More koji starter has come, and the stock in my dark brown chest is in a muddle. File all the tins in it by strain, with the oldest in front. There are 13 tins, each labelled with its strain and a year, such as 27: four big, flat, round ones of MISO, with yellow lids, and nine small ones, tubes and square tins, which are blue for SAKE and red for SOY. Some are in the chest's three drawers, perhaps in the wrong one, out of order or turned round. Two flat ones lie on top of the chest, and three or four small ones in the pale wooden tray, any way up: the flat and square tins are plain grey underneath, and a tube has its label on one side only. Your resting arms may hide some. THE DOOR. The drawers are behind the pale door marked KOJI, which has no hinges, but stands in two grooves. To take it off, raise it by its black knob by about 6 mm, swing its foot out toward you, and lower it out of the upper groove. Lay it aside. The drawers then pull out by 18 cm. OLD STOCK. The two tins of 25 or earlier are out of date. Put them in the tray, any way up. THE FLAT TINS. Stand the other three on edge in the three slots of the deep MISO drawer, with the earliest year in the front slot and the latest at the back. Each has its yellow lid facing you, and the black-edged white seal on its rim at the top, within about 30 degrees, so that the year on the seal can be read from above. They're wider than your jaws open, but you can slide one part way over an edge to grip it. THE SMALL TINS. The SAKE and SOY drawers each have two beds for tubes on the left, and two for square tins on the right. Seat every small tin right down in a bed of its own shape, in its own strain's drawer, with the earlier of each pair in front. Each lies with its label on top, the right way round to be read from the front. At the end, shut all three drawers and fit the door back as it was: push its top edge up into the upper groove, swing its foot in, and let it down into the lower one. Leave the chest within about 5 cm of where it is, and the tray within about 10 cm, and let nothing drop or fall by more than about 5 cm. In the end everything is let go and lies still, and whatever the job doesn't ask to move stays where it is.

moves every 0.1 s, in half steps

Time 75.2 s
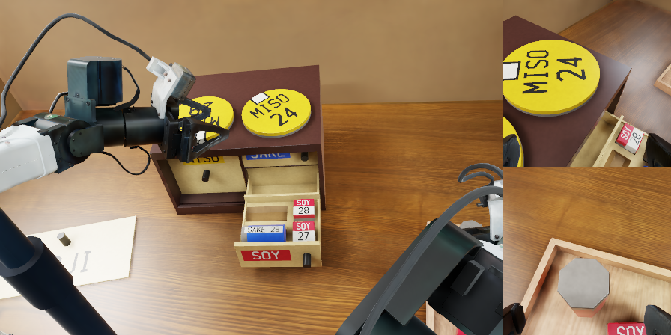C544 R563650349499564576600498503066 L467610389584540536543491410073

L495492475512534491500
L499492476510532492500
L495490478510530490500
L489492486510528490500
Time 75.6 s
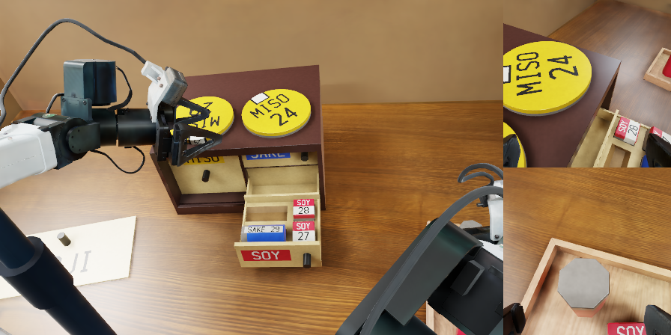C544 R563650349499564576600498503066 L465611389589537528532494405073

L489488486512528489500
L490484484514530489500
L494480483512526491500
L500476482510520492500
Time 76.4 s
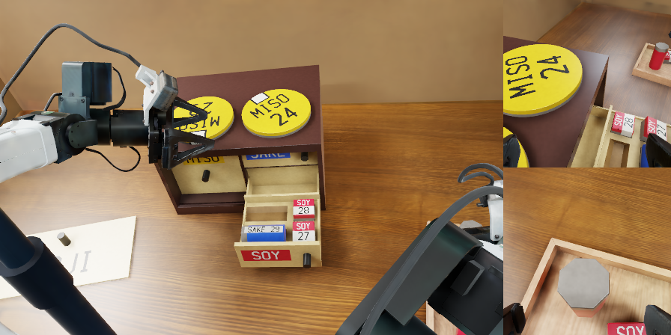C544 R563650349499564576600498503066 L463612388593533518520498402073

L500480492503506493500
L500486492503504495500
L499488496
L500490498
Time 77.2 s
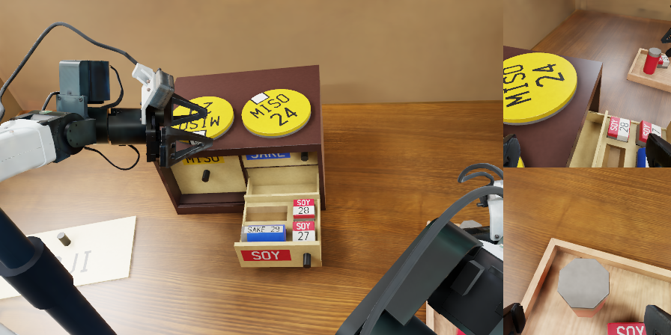C544 R563650349499564576600498503066 L463610388594531516518498402073

hold
hold
hold
hold
R501480504506514499500
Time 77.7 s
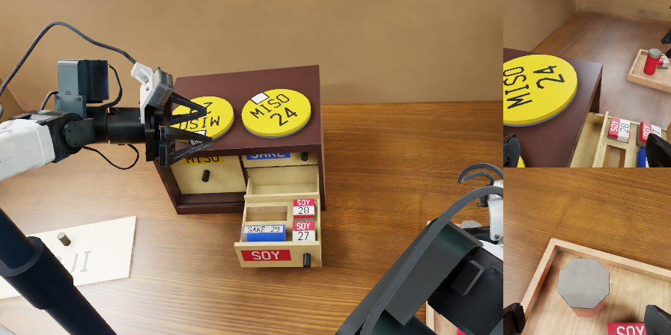C544 R564650349500564577600497502066 L463610387594531516518499402073

R502458510510526498500
R496452509512538499500
R490470500510544508500
R492496493509550512500
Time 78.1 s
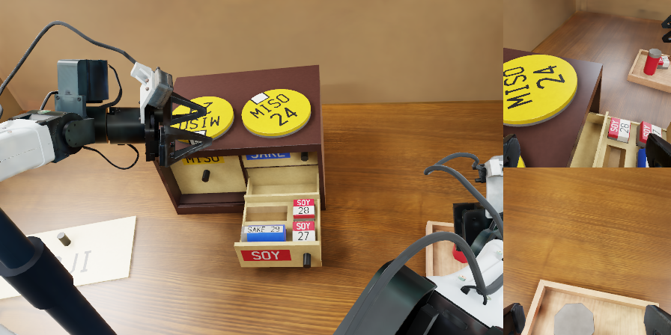C544 R564638354515554583599491488066 L463610387594531516518499402073

R498508492507554513500
R500520492507556513500
R506526491509558512500
R512540487509560512500
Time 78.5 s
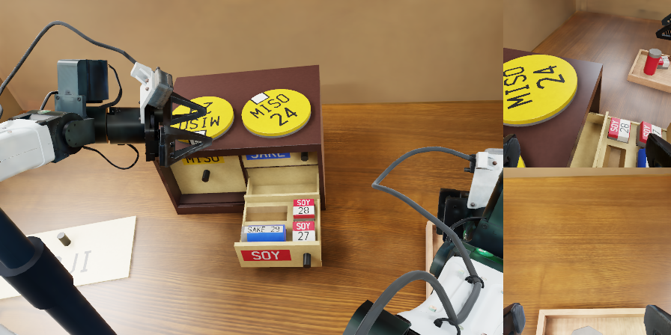C544 R563636357532546583594495467066 L463610387594531516518499402073

R513550485508560510500
R515562483508560510500
R516574478504558511500
R517574472498550511500
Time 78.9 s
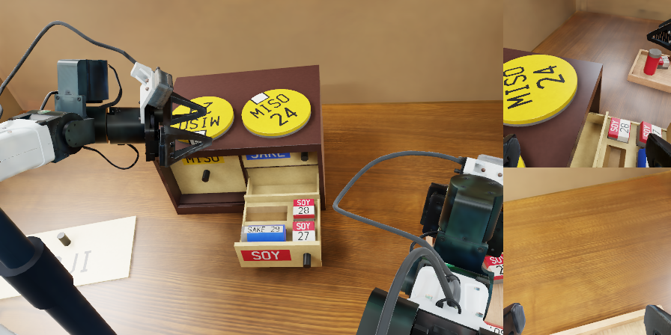C544 R563639360549539578585501447066 L463610387594531516518499402073

R516566470497542507500
R515556472497534505500
R508556472495528505500
R506554472495524505500
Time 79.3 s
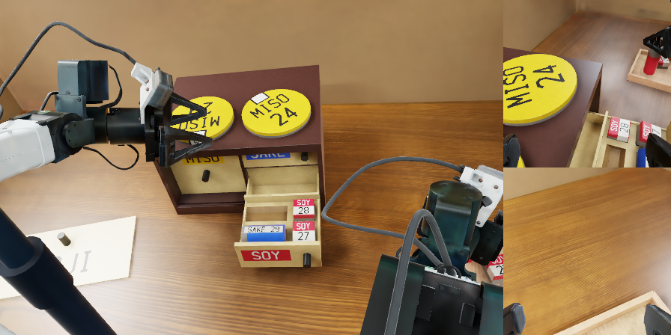C544 R564644360559537572577503436066 L463610387594531516518499402073

R505550474497522503500
R503552475495520503500
R500550473495520503500
R500542473493516504500
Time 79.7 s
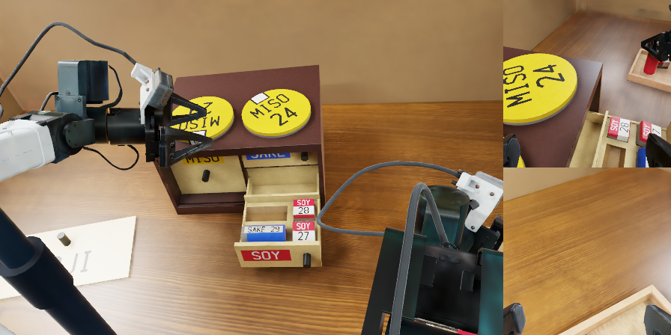C544 R565647360563536569572505431066 L463610387594531516518499402073

R500536473493512504500
R500530473492510502500
R497530476492508502500
R497530476492506502500
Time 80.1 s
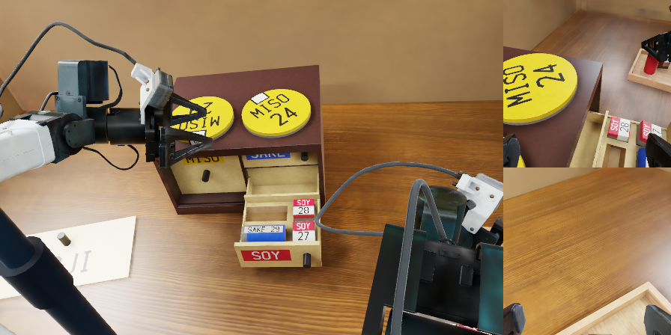C544 R565647359565536567570505429066 L463610387594531517518499402073

R497530476492506502500
R498522482494504501500
R500512490
R499504496
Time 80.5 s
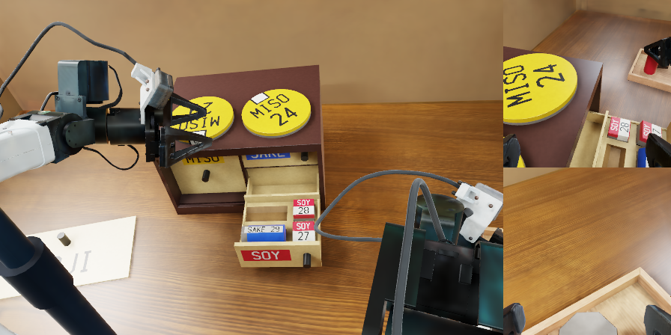C544 R565650357566538565569503428066 L463610387594531517518499402073

R500504498
hold
hold
hold
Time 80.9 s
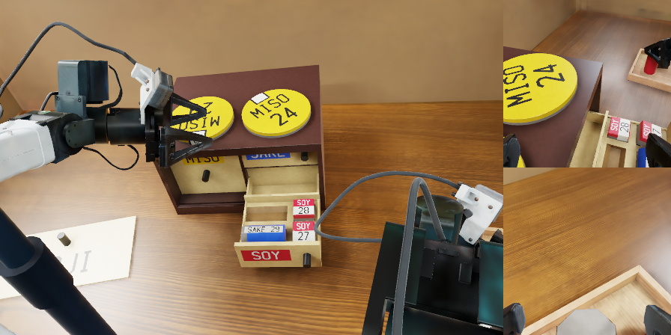C544 R565651357566538564569503427066 L463610387594531517518499402073

hold
R498518498495500503500
R495532497489500504500
R497534497489500504500
R497530497489500504500
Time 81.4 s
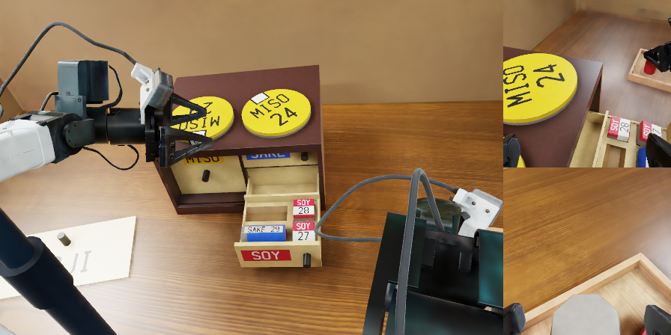C544 R564654356565542563569502428066 L463610387594531517518499402073

R499526496491500504500
R499522496493500504500
R500514498
R500512498495500503500
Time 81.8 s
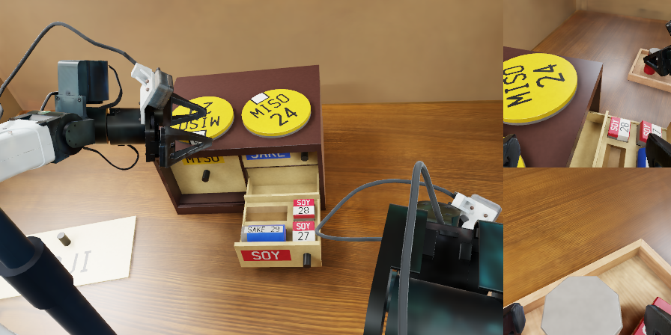C544 R564658355565546561569500427066 L463610387594531517518499402073

R500514498495500503500
R500518498495500503500
R500518498495500503500
R500512500
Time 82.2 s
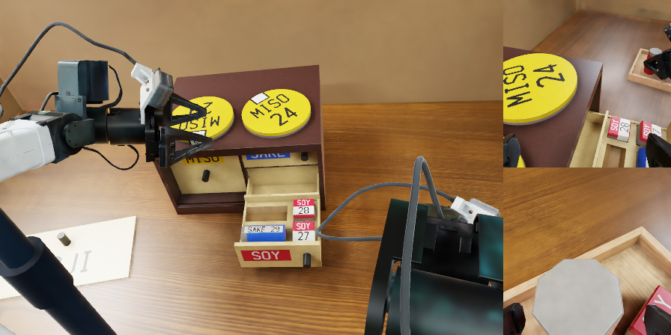C544 R564661355564549559569498427066 L463610387594531517518499402073

R500504502
hold
hold
hold
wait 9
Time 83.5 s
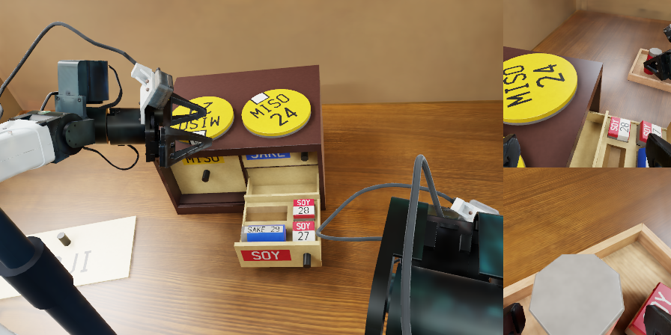C544 R564662354564550559569498427066 L463610387594531517518499402073

R500498502500500500460
R500498502500500500460
R500498502500500500460
R500496502500500500468
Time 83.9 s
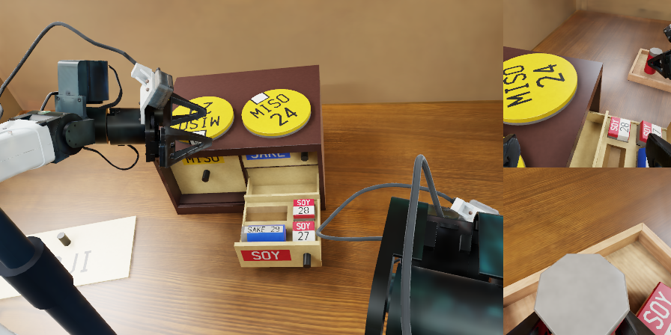C544 R564662354564550559569498427033 L463610387594531517518499402073

R500496502500500500468
R500496502500500500468
hold
hold
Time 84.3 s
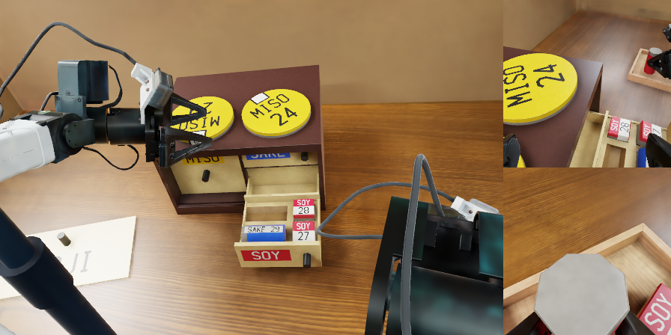C544 R564662355564550559569498427033 L463610387594531517518499402073

hold
hold
R500478502505500497490 L496498499485492499521
R501458506507500496490 L489496498471484498521
R502430508505500497490 L485494499461480498510
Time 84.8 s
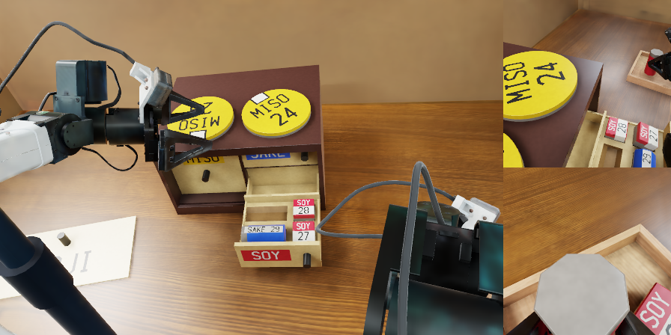C544 R563660354563552558569497427033 L462610387593532518521493403094

R501408514 L485494499454478497500
R502406520509498494490 L488496502463480498500
R487408523511492485490 L489492504463480498500
R468420521510486478490 L486490503463478498500
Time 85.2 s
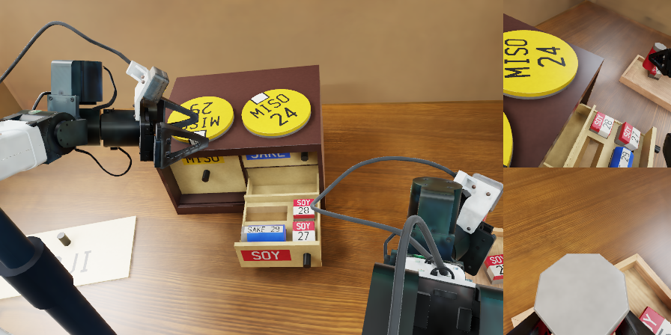C544 R561647356563548561571498429033 L460610386592535520530473408094

R465430518507486476490 L489488504467480497500
R462434514507484468490 L487482505466478495500
R455438512506482462490 L487482505460478496500
R464456506503486467490 L489482506469482496500
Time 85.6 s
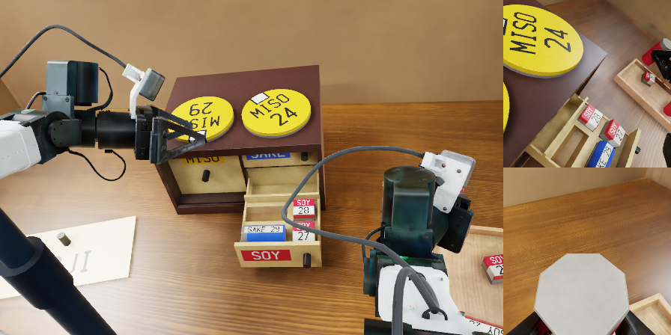C544 R553634361560534572578494438033 L458611385590539521538456419094

R460472496497486466490 L490476510468480494500
R454476497498484462490 L488470511466476495500
R464482495497486468490 L490468510474480495500
R462482496496486464490 L490466510472480496500
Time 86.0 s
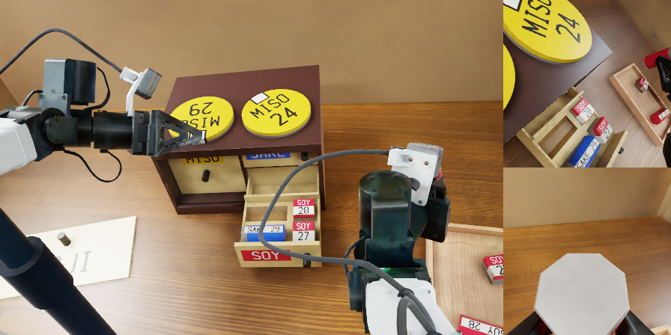C544 R546628363557521579582485445033 L456612385588542522545443432094

R453478498498484460490 L488466511466478495500
R439470503501478455490 L486468509462474494500
R439472503500478453490 L486466511460472494500
R440476505499478449490 L486468509458472495500
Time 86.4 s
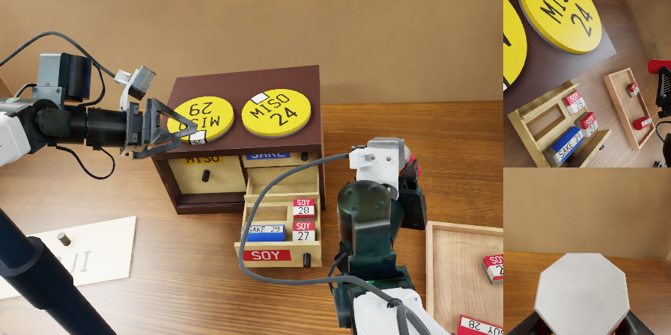C544 R535619365548503588585473455033 L454611384586547522551429451094

R436482505497478447490 L484466512458470495500
R434494508495478446490 L484470512456470495500
R431500511495478446490 L484472512456470495500
R429502513495476446490 L484472512456470493500
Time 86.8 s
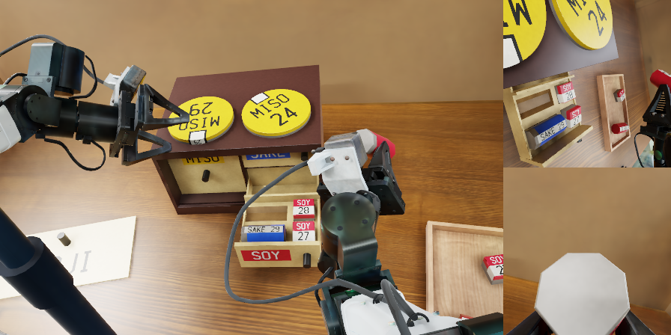C544 R524612367536487592582457462033 L451608384583551522555420477094

R425504514495474446490 L486478513456470493500
R423502514497472446490 L486482513454470495500
R419502515499470445490 L486484513452472496500
R417504516501470445490 L487486515452472496500
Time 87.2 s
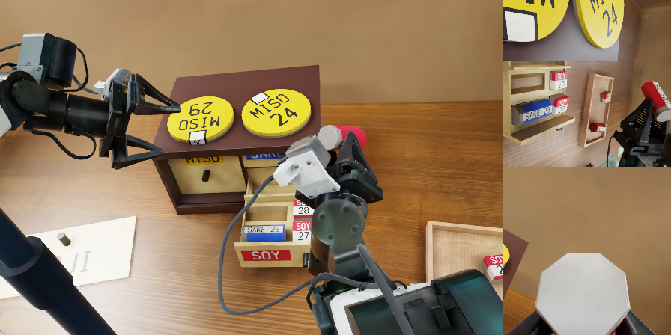C544 R513609370520478596575440471033 L448606383581555520555417504094

R414500516504470444490 L487490517452472496500
R414498518507468445490 L487490515452472496500
R412492519509468445490 L487490515452470496500
R410486519511468447490 L487490515452470496500
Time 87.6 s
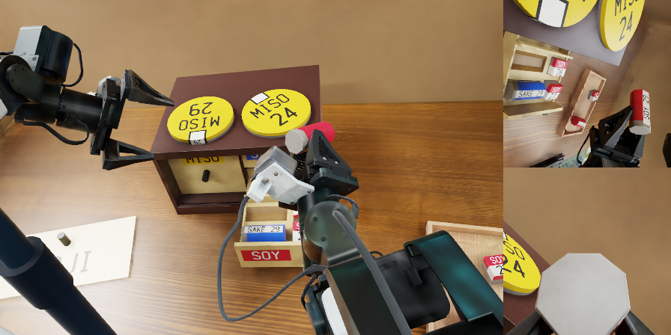C544 R502609373499474596562424480033 L446605382579559516552421532094

R408486518513466448490 L486490513450472496500
R410488517516466450490 L486490513450472496500
R409492515516466450490 L489490515452472494500
R409496513516466450490 L488490513454472493500
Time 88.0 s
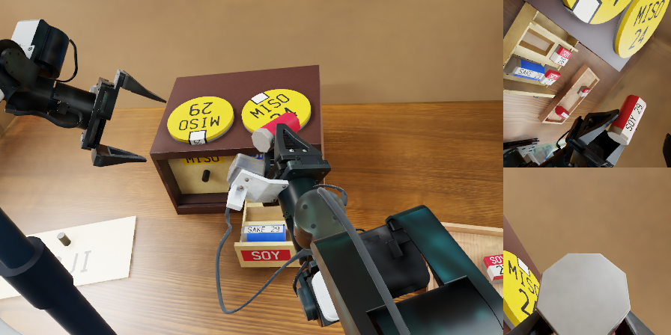C544 R489607376477471593547413484033 L443604382577562512545432558094

R409498513518466449490 L490488510452472494500
R411504513518466449490 L492488510451472492500
R409512513515466448490 L492488512451472492500
R410514511516466450490 L492488510449472492500
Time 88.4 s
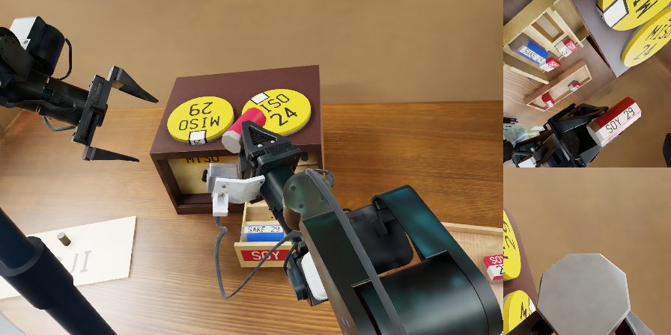C544 R477607379456474586529405486033 L440603382577564507535449579094

R410514509518466449490 L492488510449472492500
R416516508519468453490 L494490511453474492500
R426518506519472457490 L498492511460476492500
R438516505517476464490 L502494510463480491500
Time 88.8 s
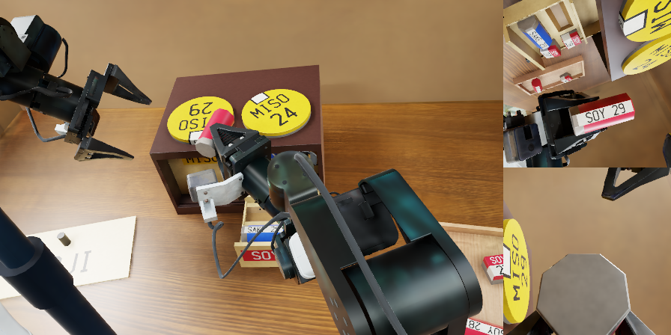C544 R466609382438480576511402483033 L438602382577564503524467591094

R447518503514480470490 L512500510474486493500
R458514503513482475490 L519506510482490494500
R464516502512486479490 L522510510487494495500
R470516502510488481490 L524514505487496495500
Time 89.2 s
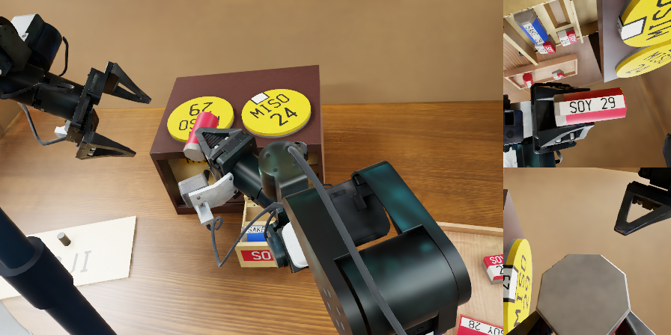C544 R460611382431485570501402480033 L439602384577563504518472594094

R472516502509490484490 L526520499485498495500
R474514503507490486490 L530520496485500497500
R474514503507490486490 L529518494487500497500
R478514503508490488490 L525516495489500496500
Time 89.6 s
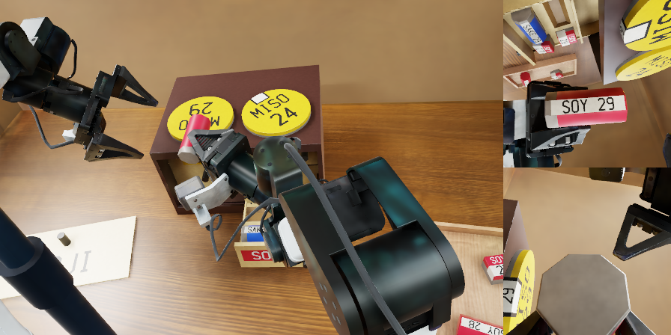C544 R457612383427487567497403478033 L441605384578563503517474595094

R482512502506494491490 L519512494489500496500
R488510501505496493490 L517506494491500498500
R490508502503496495490 L515502495493502497500
R493506504503498495490 L515502493493502497500
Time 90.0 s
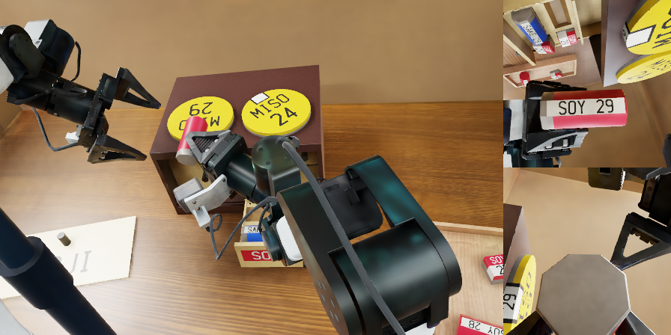C544 R456613383426488566495403477033 L442606384578563503516475595094

R493506504 L513502493493502497500
R494508501 L513502493493502497500
R496506501 L511502496493502497500
L507502496495502497500
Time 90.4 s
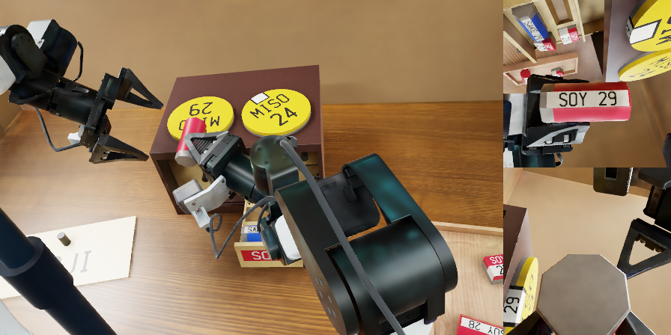C544 R455614383425489565494403476033 L443605383578562502517476596094

L506504499
L504504501
L502506502
L500504502
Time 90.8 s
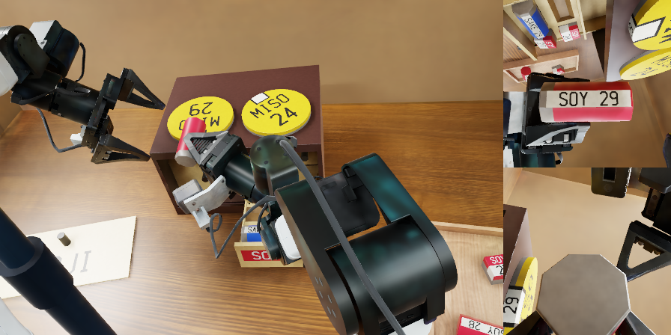C544 R455614383425489565493403476033 L443606383579561501517477596094

hold
hold
hold
L516510501
L529520502500502500500
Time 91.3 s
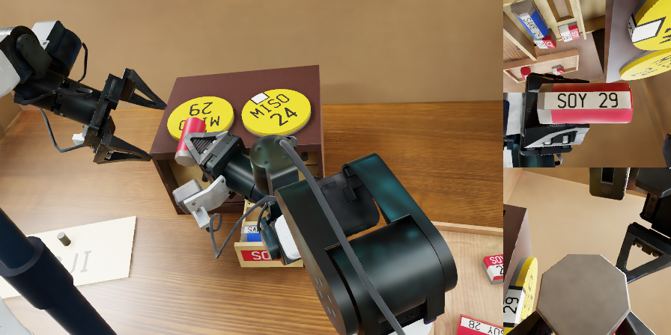C544 R455614383425489565493403476033 L444606383579561501517477596094

L533526499
L526526499
L520526500
L516524501
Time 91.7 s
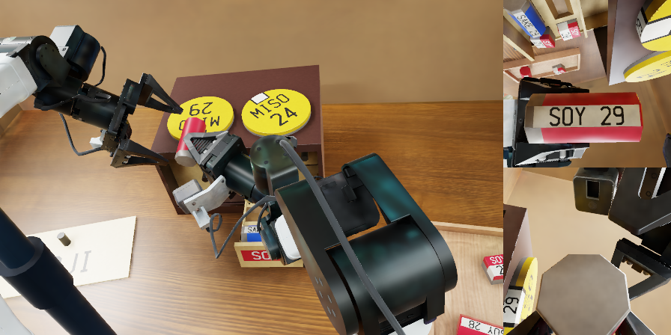C544 R455614383425489565493403476033 L450609383580560499519477595094

L508518500
L506516501
L506516501
L508518500
